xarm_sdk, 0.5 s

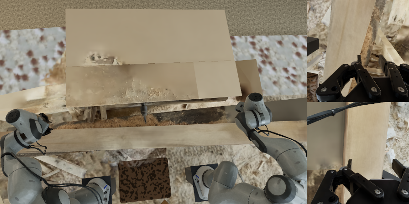R 315 -672 157, -36 -20 -91, -93 0 37, 85. L 432 599 241, -2 0 -100, 98 19 -2, 42. Camera 222 -21 1489, 23 -3 -97, -11 -99 1
right.set_servo_cartesian([315.0, -671.7, 157.3, 157.8, -10.6, -85.8])
right.set_gripper_position(828)
left.set_servo_cartesian([432.3, 599.1, 240.7, -178.9, 0.0, 100.7])
left.set_gripper_position(407)

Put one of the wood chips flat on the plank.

right.set_servo_cartesian([314.9, -671.8, 157.4, 157.9, -10.7, -85.9])
right.set_gripper_position(824)
left.set_servo_cartesian([460.1, 536.1, 251.1, -179.9, -0.1, 110.5])
left.set_gripper_position(344)
